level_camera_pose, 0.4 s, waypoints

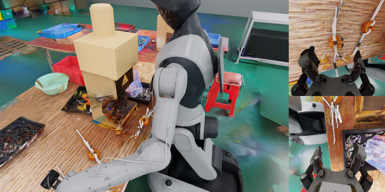R 101 805 1082, -23 85 -47, -90 -1 43, 99. L -312 822 347, -28 88 39, 43 -25 87, 111. Camera 951, 1 63 78, 100 -1 0
R525701520477585453410499543099 L422705337472588539543475587111

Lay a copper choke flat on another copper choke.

R525701521477585453410499544099 L422706334480588544541466585111
